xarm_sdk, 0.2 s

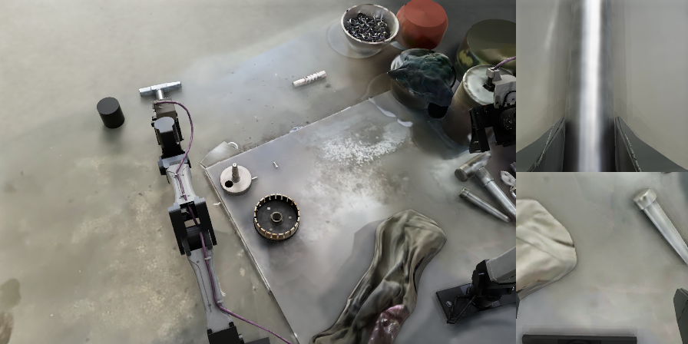R 279 -373 307, 46 2 -89, 1 -100 -2, 87. L 753 377 9, 96 3 -27, 2 -100 -3, 25. Camera -193 311 1219, 50 -13 -86, -24 -97 0
right.set_servo_cartesian([279.4, -372.6, 306.9, -178.9, -27.7, 0.2])
right.set_gripper_position(850)
left.set_servo_cartesian([752.9, 377.4, 9.4, -174.2, -74.4, -4.2])
left.set_gripper_position(245)

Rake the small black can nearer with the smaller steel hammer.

right.set_servo_cartesian([279.5, -372.6, 307.0, -178.9, -27.7, 0.2])
left.set_servo_cartesian([747.8, 440.9, 43.8, -171.6, -76.3, -0.9])
left.set_gripper_position(0)
